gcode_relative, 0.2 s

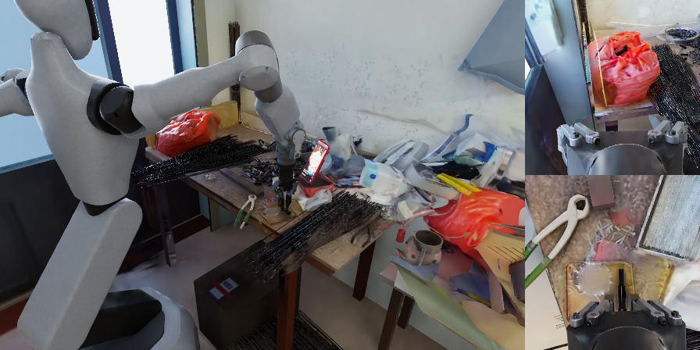R 386 -458 2, 0 0 -100, 89 -46 0, 20. L 300 437 220, 74 -33 -58, -40 -92 1, 90. Camera -518 -931 681, 75 47 -47, 53 -85 0

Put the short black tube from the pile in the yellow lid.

T1 G91 G1 X3.8 Y2.8 Z29.4 A0.1 B-0.2 C-1.2 S19.0
